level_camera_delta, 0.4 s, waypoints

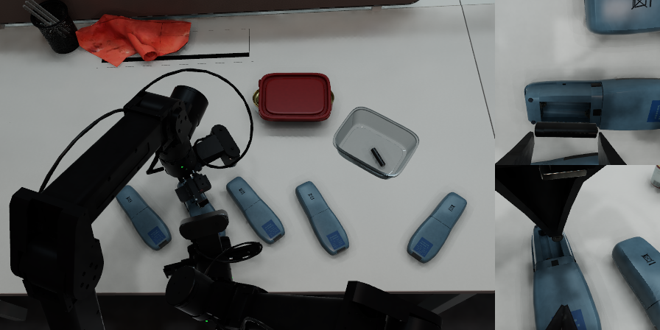R -137 833 277, -20 41 89, 97 -1 23, 0. L -174 816 362, 0 100 -1, 47 -1 -88, 42. Camera 882, -7 90 44, 100 8 0

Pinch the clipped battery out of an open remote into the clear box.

R537494497496509501515 L537493509501500500496
